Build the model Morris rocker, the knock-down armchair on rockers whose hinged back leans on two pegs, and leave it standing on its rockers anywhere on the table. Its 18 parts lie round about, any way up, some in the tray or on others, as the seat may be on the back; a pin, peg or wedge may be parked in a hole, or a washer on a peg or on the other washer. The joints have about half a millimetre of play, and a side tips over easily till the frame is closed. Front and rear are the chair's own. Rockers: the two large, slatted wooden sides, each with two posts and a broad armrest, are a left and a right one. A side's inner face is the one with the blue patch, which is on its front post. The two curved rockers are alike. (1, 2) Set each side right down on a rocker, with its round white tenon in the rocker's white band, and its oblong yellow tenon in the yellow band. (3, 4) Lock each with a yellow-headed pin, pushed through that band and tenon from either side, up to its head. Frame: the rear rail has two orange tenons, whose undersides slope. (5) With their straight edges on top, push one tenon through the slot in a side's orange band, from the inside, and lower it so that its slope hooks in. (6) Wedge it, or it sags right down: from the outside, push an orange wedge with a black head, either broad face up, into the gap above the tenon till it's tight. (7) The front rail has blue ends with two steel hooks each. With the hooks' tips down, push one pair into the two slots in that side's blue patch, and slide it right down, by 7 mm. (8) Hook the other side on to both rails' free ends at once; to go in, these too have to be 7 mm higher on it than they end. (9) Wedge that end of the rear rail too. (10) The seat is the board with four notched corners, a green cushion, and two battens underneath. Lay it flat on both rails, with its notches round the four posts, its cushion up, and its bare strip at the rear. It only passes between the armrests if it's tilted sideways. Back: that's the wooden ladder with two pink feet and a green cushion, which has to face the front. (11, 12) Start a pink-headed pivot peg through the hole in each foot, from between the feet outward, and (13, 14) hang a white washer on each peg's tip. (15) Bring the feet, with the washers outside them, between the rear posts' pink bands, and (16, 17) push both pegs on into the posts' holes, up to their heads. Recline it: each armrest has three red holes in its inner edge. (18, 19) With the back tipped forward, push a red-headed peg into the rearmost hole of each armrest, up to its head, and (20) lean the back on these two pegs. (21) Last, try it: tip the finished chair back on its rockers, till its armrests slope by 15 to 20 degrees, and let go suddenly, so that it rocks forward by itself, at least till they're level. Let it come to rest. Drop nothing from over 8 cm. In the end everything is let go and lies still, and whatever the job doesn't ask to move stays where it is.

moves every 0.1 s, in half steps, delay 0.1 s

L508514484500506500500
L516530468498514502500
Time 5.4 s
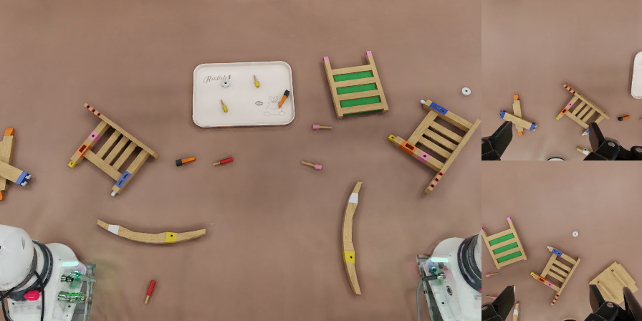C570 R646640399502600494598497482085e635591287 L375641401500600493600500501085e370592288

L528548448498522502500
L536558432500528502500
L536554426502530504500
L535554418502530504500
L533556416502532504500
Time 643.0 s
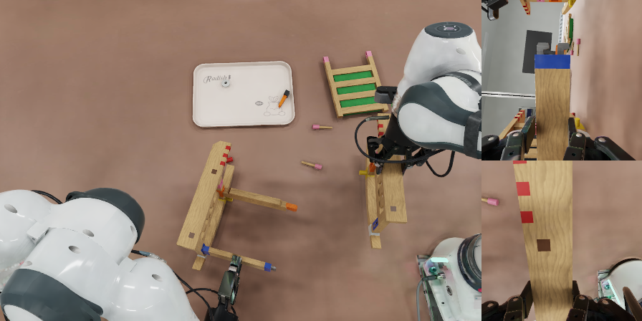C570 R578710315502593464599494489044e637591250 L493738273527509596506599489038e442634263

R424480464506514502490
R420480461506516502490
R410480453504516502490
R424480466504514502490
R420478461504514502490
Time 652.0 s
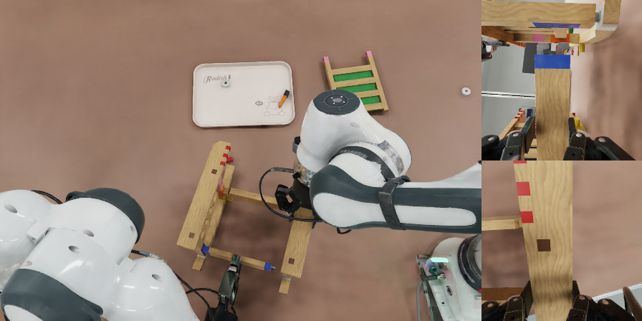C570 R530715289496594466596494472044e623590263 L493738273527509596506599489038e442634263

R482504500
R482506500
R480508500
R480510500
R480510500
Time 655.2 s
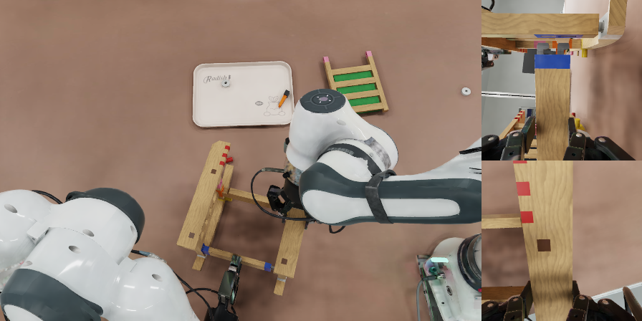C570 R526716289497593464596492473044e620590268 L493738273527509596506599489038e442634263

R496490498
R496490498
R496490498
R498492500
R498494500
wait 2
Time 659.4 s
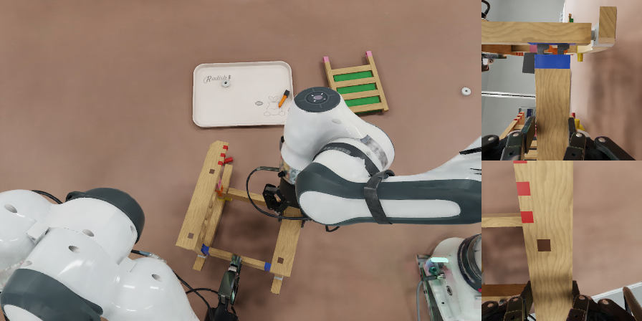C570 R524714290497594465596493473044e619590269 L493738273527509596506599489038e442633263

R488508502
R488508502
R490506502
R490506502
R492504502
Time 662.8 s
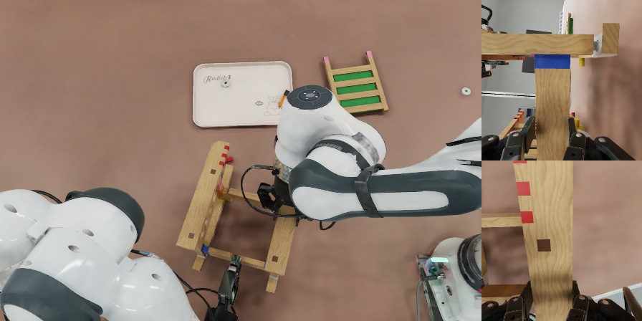C570 R521715291497593464596493473044e617591272 L493738273526510596506599488038e442634263

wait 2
L502500498
R500500498 L502502498502500502490
R502500498502500502490 L502504498
R502502496 L502504498504500504490
R504502494504500504490 L504508498506500506490
R506504494506500506490 L504510496506500506490
R510506492506500508490 L506512496508500508490
R512508492508500508490 L508514496508500510490
R514506490508500510490 L508516494510500510490
R516504490508500512490 L510516494510498510490
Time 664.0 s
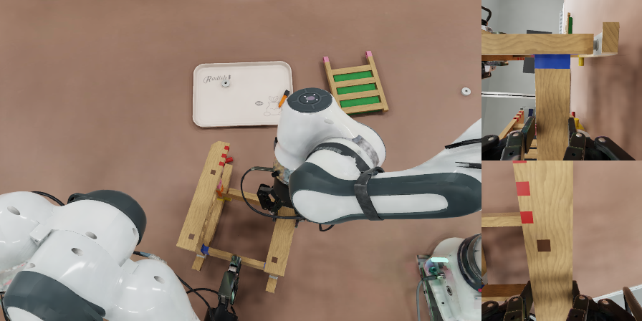C570 R521716290497594465596493473044e617591272 L492739273526508596504599490038e443635262

R518502490508500512490 L510514494508498510490
R520502492510500514490 L510514494508500510490
R520500492508500514490 L510512496506500508490
R520500494508500514490 L510510496506500508490
R520500496508500512490 L510510496504500508490
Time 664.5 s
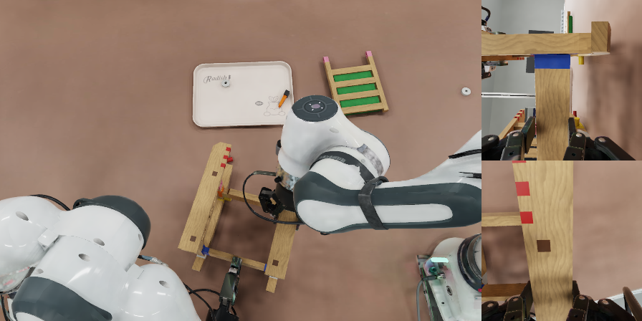C570 R521717289495594467596496473044e618590270 L493740272525506597502600493038e444637261

R520500496506498512490 L508510496504500508490
R518500498506498512490 L508510496502500506490
R518500498506498510490 L508510498502500506490
R516500498506500510490 L506510498
R516500500504500510490 L506510498
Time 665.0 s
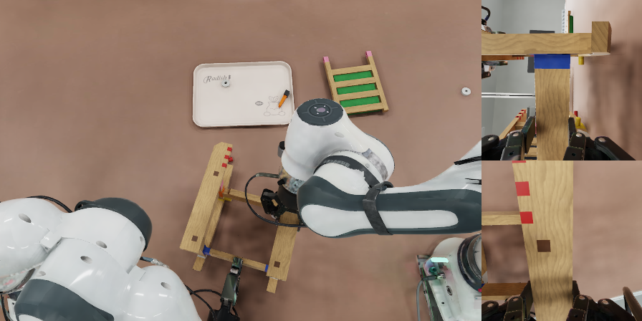C570 R522717288493595468596498473044e620590268 L493740272525505597501600495038e444638260

R516500502504500508490 L506508498
R514500502504500506490 L506508498
R510500504 L504508500
R506500504 L502508498
R504500504 L500510498
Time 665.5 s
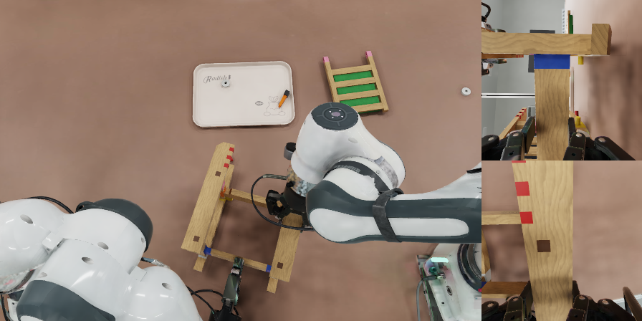C570 R524717288489595470596502472044e622590265 L494740272524505597500600495038e444639260

L500510498
L500510496
L500510496
L500510496
L500510496
R500500502 L500504498
R500500500 L500500500
L500500500498502502514
L500500500498502502511
L500500500498502502511
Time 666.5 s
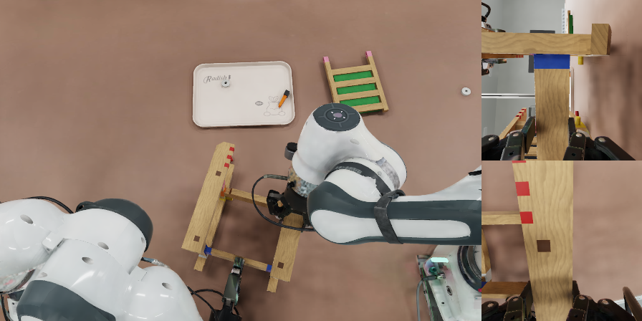C570 R524717288489595470596502472044e622590264 L494740272524505597500600495040e444639260

L500498500498502500508
L494490502
L494486502
L494486502
L494486502
L494486502
L494486502
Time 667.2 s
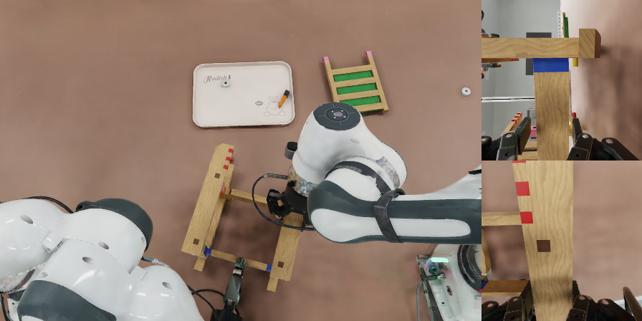C570 R524717288489595470596503472044e622590264 L495741272525506597498600494049e444639260

L494488502
L494494502
L494498502498500500500
L494504502496500502500
L494506502494500504500
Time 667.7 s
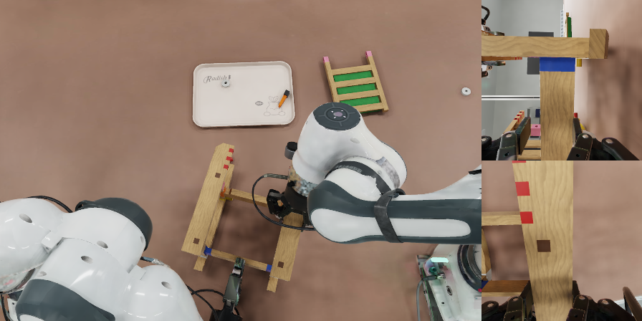C570 R524717288489595470596502473044e622590264 L494740272525506597499600494049e444638261

L496510502492500504500
L498514502490500504500
L500516502490500504500
L500518500488500504500
L500518500488500504500
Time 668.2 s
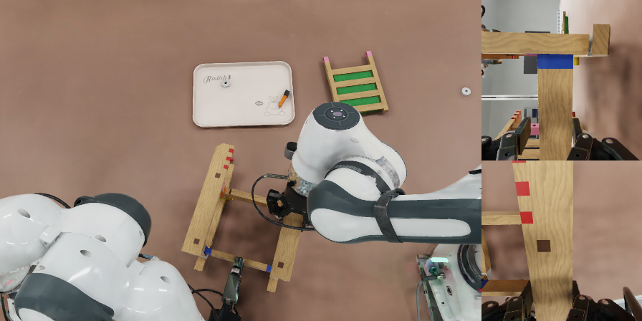C570 R524717288489595470596502473044e622590264 L494741273525509596499600491049e444637263

L500520498488500504500
L498518498490500504500
L498516498490500504500
L498514498492500504500
L500512498494500504500
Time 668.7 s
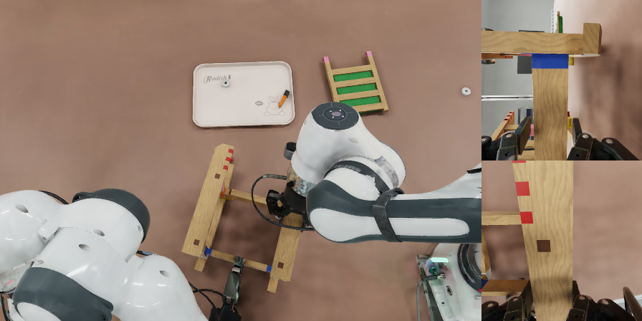C570 R524717288490595470596502473044e622590265 L494743273525513596498599487049e444637264

L500510498494500504500
L500510498
L498506500
L498506500
L498506500
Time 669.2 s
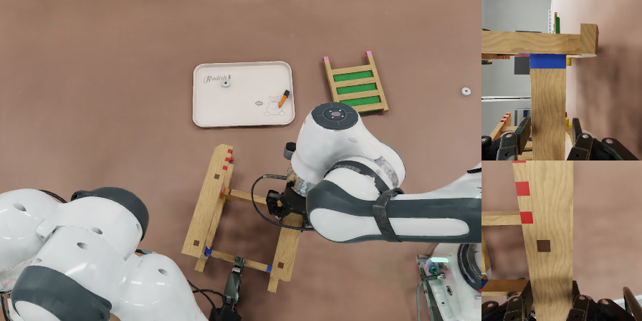C570 R524717288490595470596502473044e622590265 L494743272525515596498599485049e443636264

L498506500
L498506500
L498506500
L498506500
L498506500
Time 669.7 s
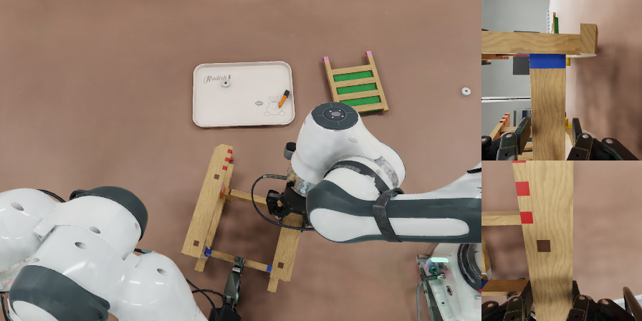C570 R524717288490595470596502473044e622590265 L494743272525516596497599485049e443635264

L498506500
L500506500
L500502500
L500498500
L500494500
L500492500
L500492498
L498490494
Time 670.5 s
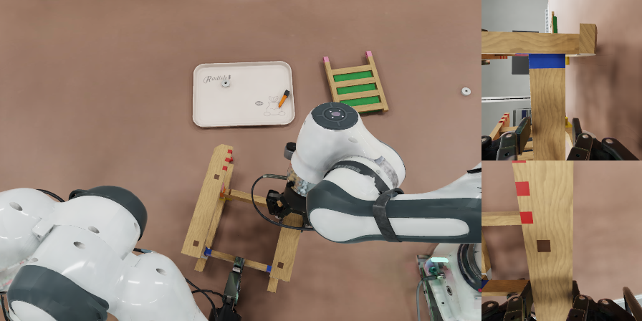C570 R524717288490595470596502473044e622590265 L494743272525516596496599484049e443635264

L498490488
L496488484
L494488472
L492486464
L490484454
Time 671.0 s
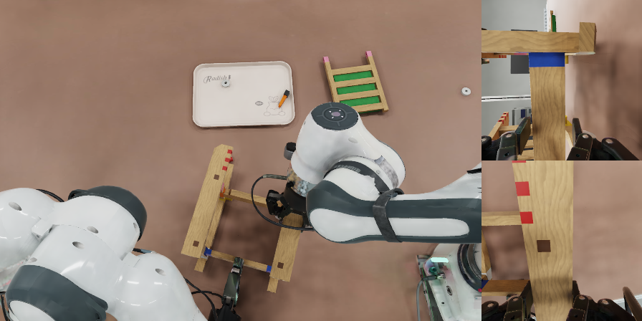C570 R524717288490595470596502473044e622590265 L493743271524518596495598483049e443635264

L492482450
L494480452506504496500
L498478458508502494500
L500478464508502494500
L502476470508500494500
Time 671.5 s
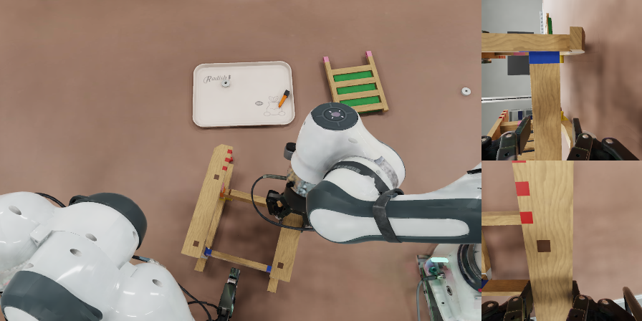C570 R524717288490595470596502473044e622590265 L491743265525520595494598481049e442634261

L500476472508498494500
L500476472508498494500
L502476476510498494500
L502476482510498494500
L502478486510498494500
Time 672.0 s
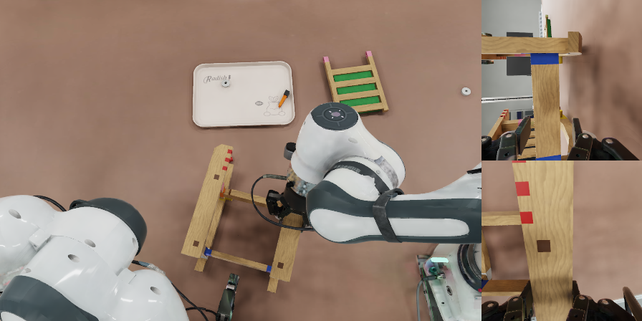C570 R524717288490595470596502473044e622590265 L490743262525520595494598481049e442634260

L504480488510498494500
L504480490510498494500
L504480490510498494500
L502484490508500494500
L500492490506500496500
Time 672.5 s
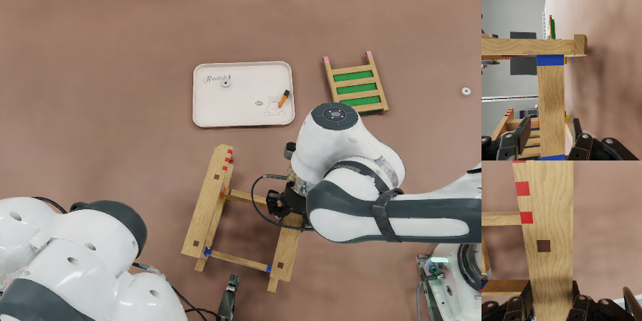C570 R524717288490595470596502473044e622590265 L491740261525517595495599484049e442635259

L500498496
L500500500
L500502504
L502500504
L502500504
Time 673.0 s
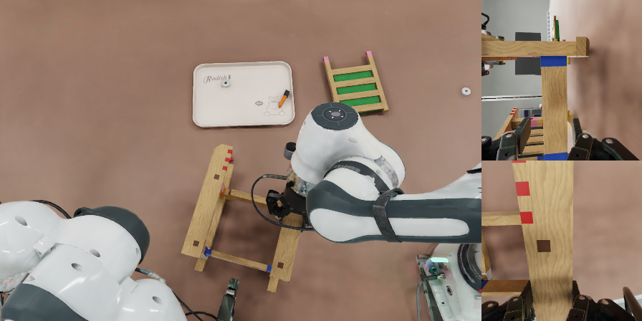C570 R524717288490595470596502473044e622590265 L491740260525515596496599485049e443636257

L502500504
L500500504
L500500504
L500500504
L500500504
R500500500500500500530 L500500504
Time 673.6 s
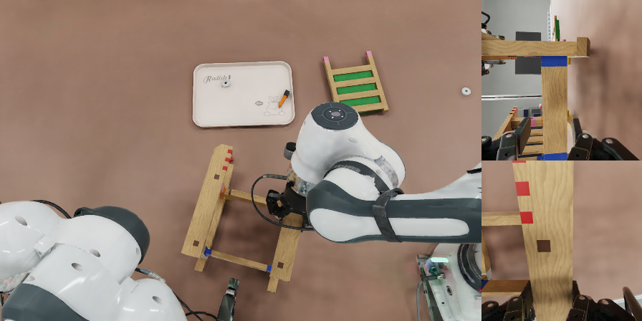C570 R524717288490595470596502473044e622590265 L491740260525515596496599485049e443636258

R500500500500500500530
R500500500500500500530
R500500500500498500524
R500500498500498500512
hold
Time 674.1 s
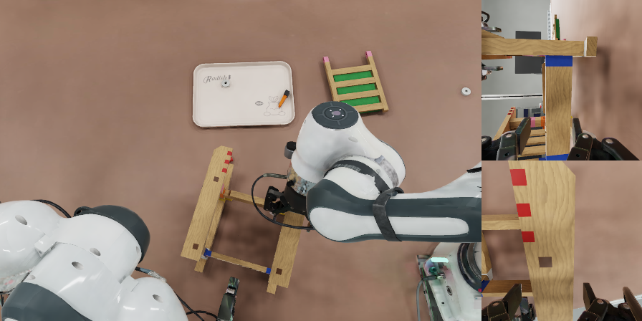C570 R524717288490595470596502472073e622590265 L491740261524515596496599485049e443636258

hold
hold
hold
hold
hold
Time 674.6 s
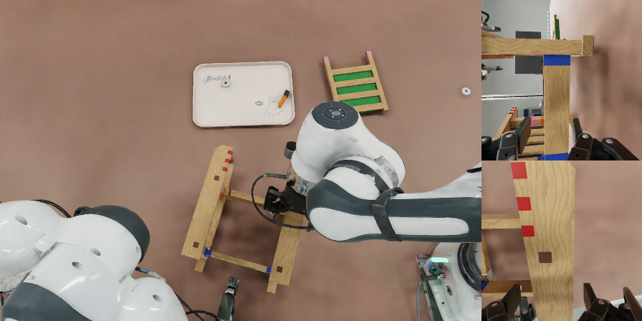C570 R524717289490595470596502472073e622590265 L490740261525515596496599485049e443636258

L504498500
L504498498
R500496500 L504498500
R500492500 L504496500
R500486504 L504496500
R500480506 L502496500
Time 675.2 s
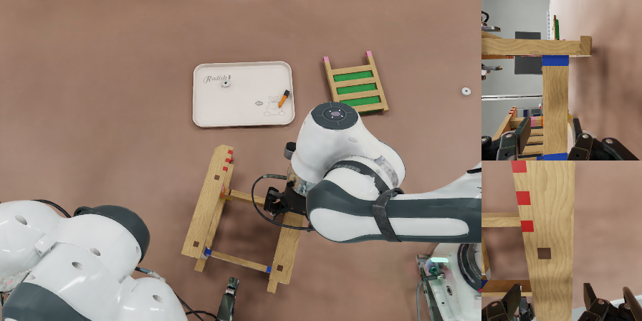C570 R524717288490595470596501473073e622590265 L491740260525515596496599485049e443636258

R502466510
R504456516
R508440524
R512428528
R512428528
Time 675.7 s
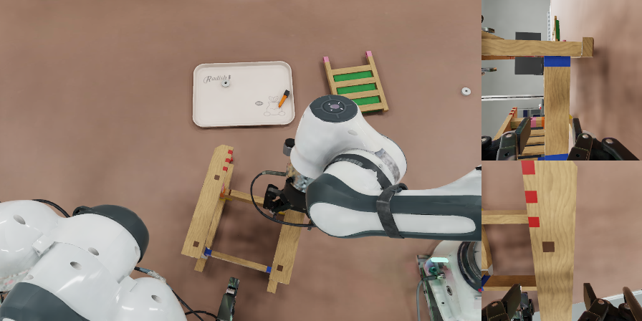C570 R524711289491595469597501474073e624590263 L491740260525515596497599485049e443636258

R512432526
R510454520
R508472516
R506486512
R506492510
